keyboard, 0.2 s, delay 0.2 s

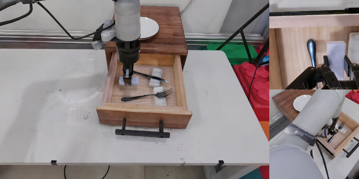R -15 524 484, 0 100 1, 5 -1 100, 31. Camera 622, 1 77 64, 100 -1 0

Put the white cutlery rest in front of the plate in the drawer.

> f7 e1 x31
